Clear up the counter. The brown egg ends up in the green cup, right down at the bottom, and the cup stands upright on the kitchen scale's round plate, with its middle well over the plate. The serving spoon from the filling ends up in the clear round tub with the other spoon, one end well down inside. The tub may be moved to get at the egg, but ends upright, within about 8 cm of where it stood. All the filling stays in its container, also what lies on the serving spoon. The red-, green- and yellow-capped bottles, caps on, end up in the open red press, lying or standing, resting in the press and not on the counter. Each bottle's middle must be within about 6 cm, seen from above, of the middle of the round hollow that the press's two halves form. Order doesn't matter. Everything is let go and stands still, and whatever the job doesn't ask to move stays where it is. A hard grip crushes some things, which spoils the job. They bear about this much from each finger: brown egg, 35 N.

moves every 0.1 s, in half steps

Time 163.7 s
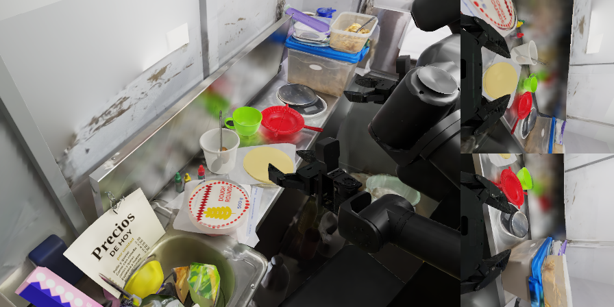C543 R605655512426525562565502576095e713631411 L535658424450525583586499552095e614605307

L491498496497500498460
L480496491495498497460
L465488483492498497460e447484468
L456490479489498495460e429478458
L449488479485500494473
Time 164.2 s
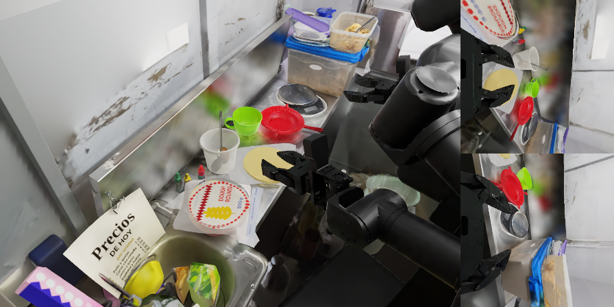C543 R605655512426525562565502576095e713631411 L527657421450533580584498554045e605603303

L438484474484496491483
L429482476483496493493e428494477
L425482478482496495500e412498476
L428488482480498494500
L422488483482496495500
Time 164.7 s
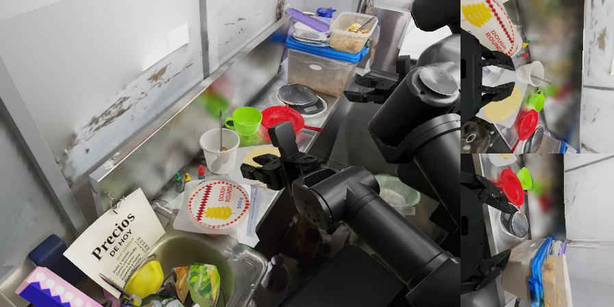C543 R605655512426525562565502576095e713631411 L512657414452552571581497558034e588603299

L419490488483496496500
L416496491485496494500
L423502495485496494500e390508512
L432504500488496496500e403498514
L450508502489498498500
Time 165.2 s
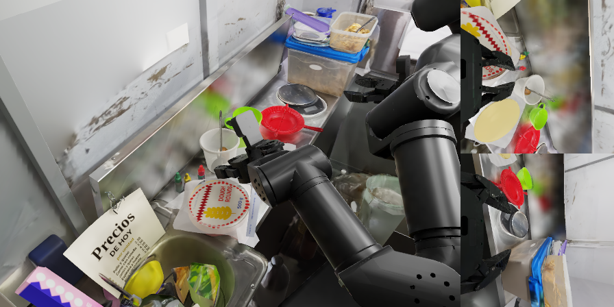C543 R605655512426525562565502576095e713631411 L495658413454564562579499561034e565607301

L470506501494500498500
L476504503494500498500
L477508501495498497500
L476506503496498499500
L484508501497498498500
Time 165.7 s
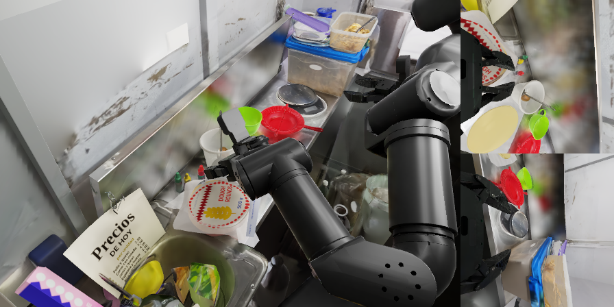C543 R605655512426525562565502576095e713631411 L489660413454567558578500562034e556606304

L488506504497500498500
L484506501495500497500
L484508501
L484506501496498499500
L492504502
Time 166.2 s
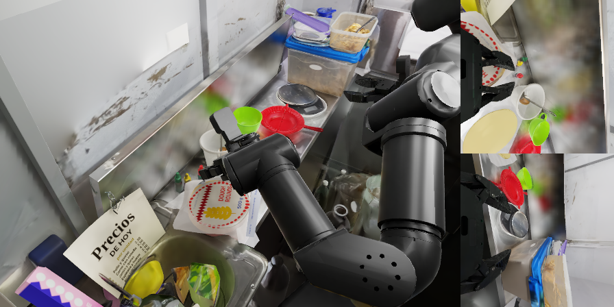C543 R605655512426525562565502576095e713631411 L486662413455570555578501563034e550606305

hold
hold
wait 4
L489518512
L479530520
L479532520
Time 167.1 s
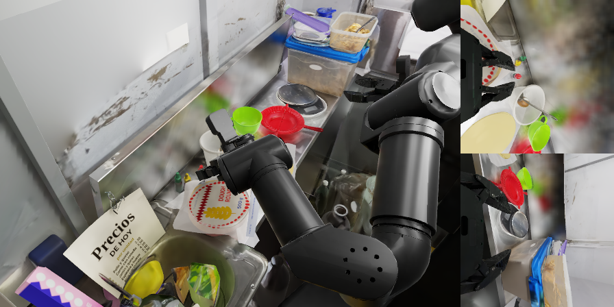C543 R605655512426525562565502576095e713631411 L483665416455570555578501563034e547606307

L485526519
L489520516
L489516512
L490512510
L493510510
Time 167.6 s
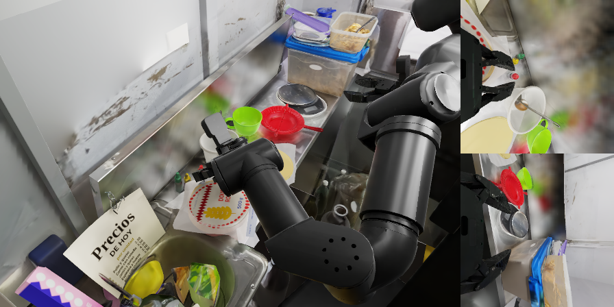C543 R605655512426525562565502576095e713631411 L481670419455570555578501563034e542606310

L492508509
L492510509
L492510509
L495506507
L498500503
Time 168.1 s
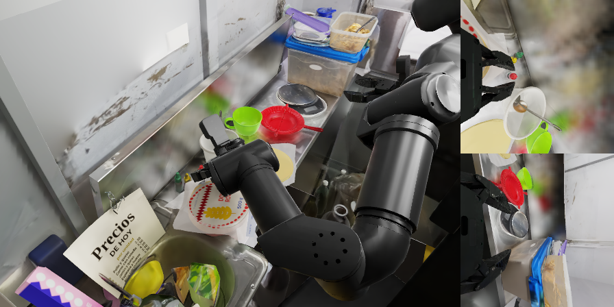C543 R605655512426525562565502576095e713631411 L479672421455571555578501563034e540606311

hold
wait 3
L497498501502500501494
L497498501500500500494
L500500500501500498488
L498500499500500500488
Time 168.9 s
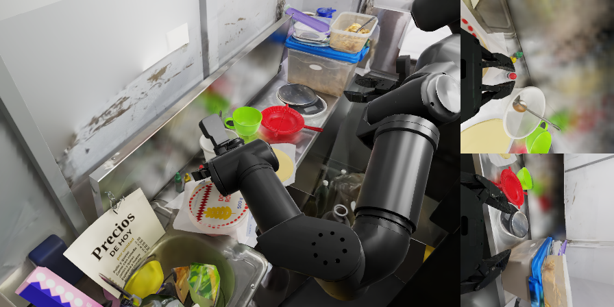C543 R605655512426525562565502576095e713631411 L479672421455570555578500563025e540606311

L498500499500500500488
L500500500500500500488
L500500500500500500489
L500500500500500500494
L500500500500500500494
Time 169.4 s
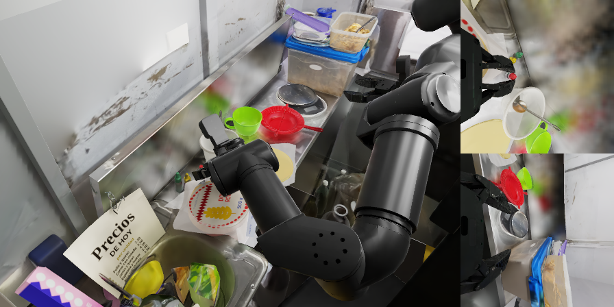C543 R605655512426525562565502576095e713631411 L479672421455570555578500563021e540606311

L502484494500500500494
L504468488500500500504
L505446479
L505434472
L507408468
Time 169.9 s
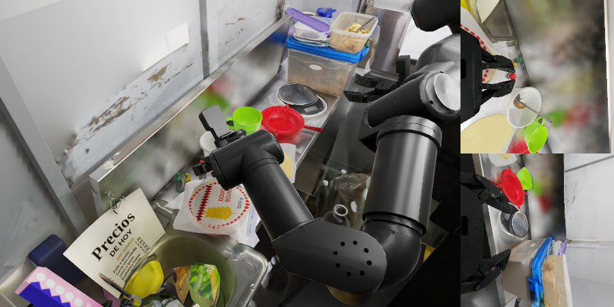C543 R605655512426525562565502576095e713631411 L481661416456571555578500563021e543604309

L508392467
L508386503
L513394538
L521404568
L522412581
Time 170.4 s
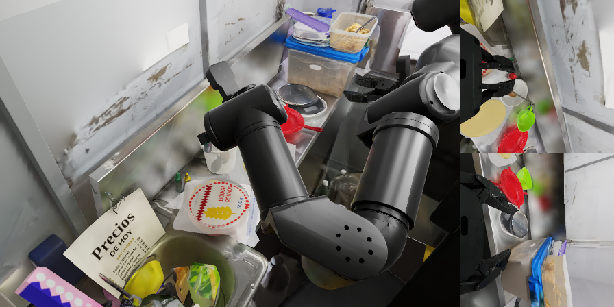C543 R605655512426525562565502576095e713631411 L486636422455571555577500563021e535597312

L524436575
L526456564
L534476560
L540486562
L547498559
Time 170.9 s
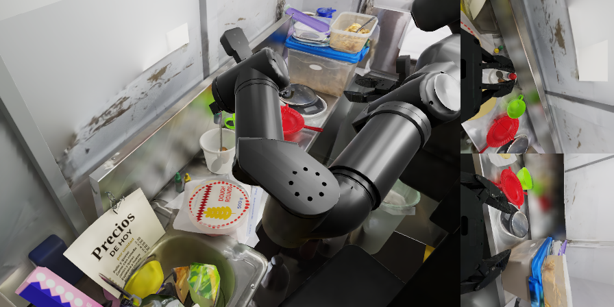C543 R605655512426525562565502576095e713631411 L493626439454570555577500563021e522585322

L549504556
L552514555
L553518554
L555524550
L554526549
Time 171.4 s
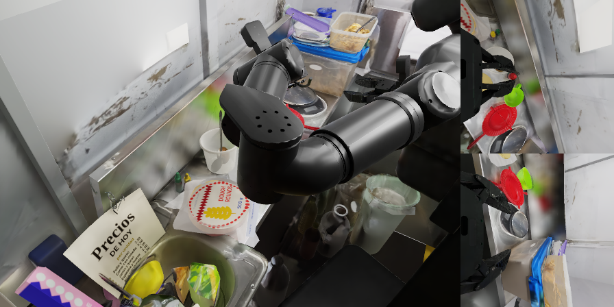C543 R605655512426525562565502576095e713631411 L505628453454569556577500563021e513576336

L553530546
L554534545
L554536545
L554534545
L554534545
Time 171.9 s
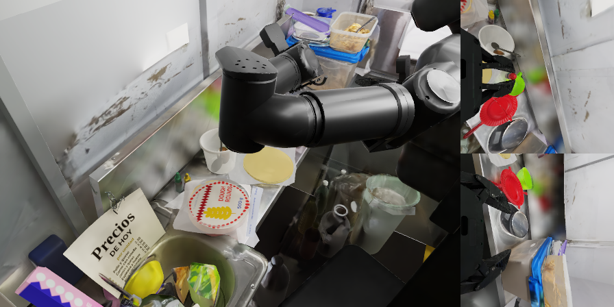C543 R605655512426525562565502576095e713631411 L517635465455570556578500563021e506569356

L554534545
L551534545
L550532547
L550530547
L552530548e512494596
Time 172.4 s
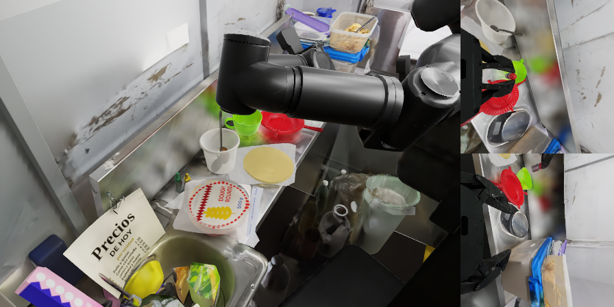C543 R605655512426525562565502576095e713631411 L530642477455570555578500563021e506569379

L552528548e517492595
L549530546
L547530545
L549530546
L531518529e523494552
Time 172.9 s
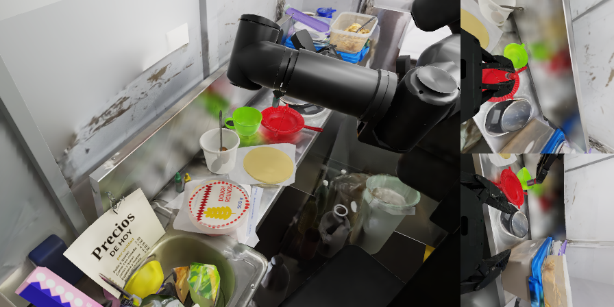C543 R605655512426525562565502576095e713631411 L541648489455570555578500563021e511570400

L527518524e523488548
L523516526
L528520526
L517516514
L509516508e516490523
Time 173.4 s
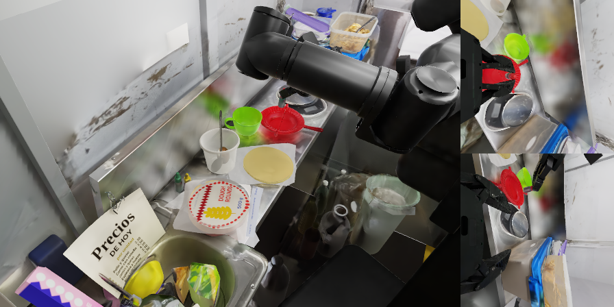C543 R605655512426525562565502576095e713631411 L547652494455570555578500563021e516570409

L505520506e516486523
L502520504
L502518501
L502516501
L503516502e511494515
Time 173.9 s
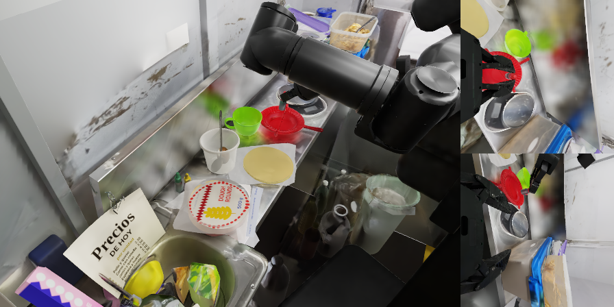C543 R605655512426525562565502576095e713631411 L548656495455570555578500563021e519570413

L503516502e513492516
L501514503
L499508502
L500504500
hold
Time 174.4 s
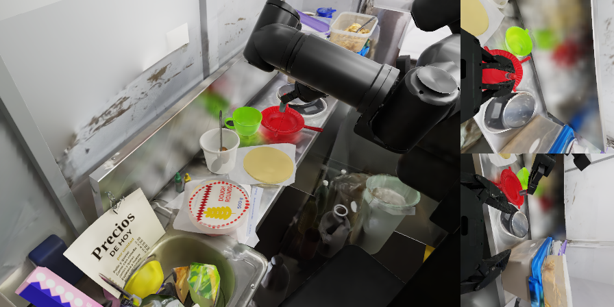C543 R605655512426525562565502576095e713631411 L548658496455570555578500563021e520570415

hold
L497522501
L497538501
L498538496
L499530497
L498526499
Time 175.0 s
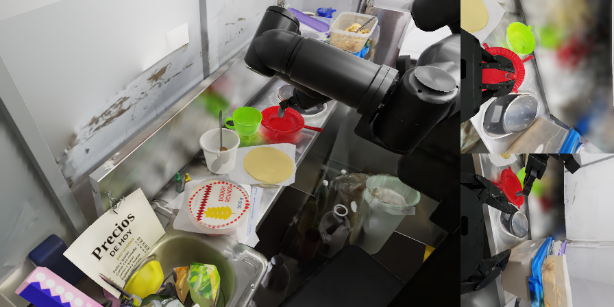C543 R605655512426525562565502576095e713631411 L548665496455570555578500563021e521574417

L498524499
L500520500
L500518500
L501518498
L499516497
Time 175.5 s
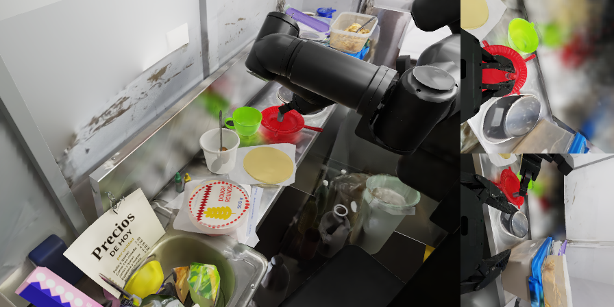C543 R605655512426525562565502576095e713631411 L548669496455570555578500563021e522576418

L501516498
L500510500
L500506500
hold
L501504498
L501504498
L501504498
L499502497
L501502496
L502504497
L499502497
hold
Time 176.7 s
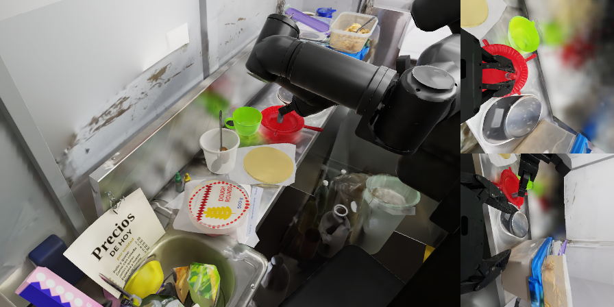C543 R605655512426525562565502576095e713631411 L548671496455570556578500563021e522578418

L499502497500500500518
L499502497500500500518
L501502498500500500515
L499498502500500500506
hold
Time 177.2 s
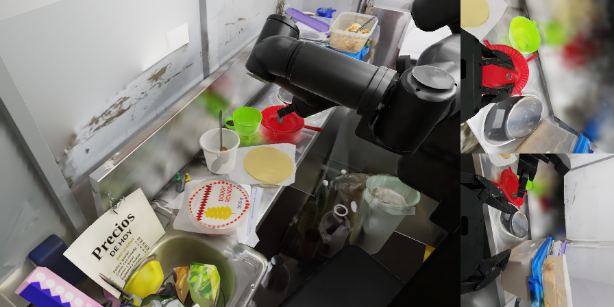C543 R605655512426525562565502576095e713631411 L548671496455570555578501563037e522578418

hold
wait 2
L506484495
L513470485
L515456471
L512450462
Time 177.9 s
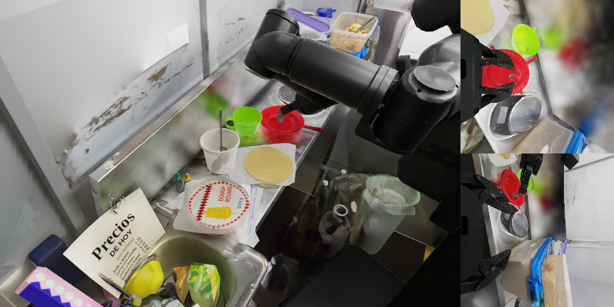C543 R605655512426525562565502576095e713631411 L550665491455570555578501563037e521574416

L494462449501498498500
L476480443501496498500
L462496432499494502500
L462498432e484472467
L462500432497494501500e485468465
